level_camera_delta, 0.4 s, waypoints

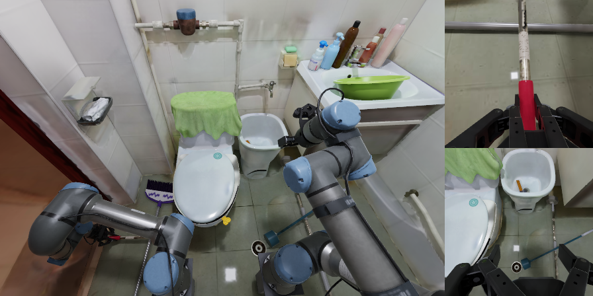R 282 552 507, -4 88 48, 100 0 7, 88. L -701 1301 371, 54 84 1, 1 0 -100, 22. Camera 1369, 0 74 67, 100 0 0

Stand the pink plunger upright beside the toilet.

L489349482498495536478
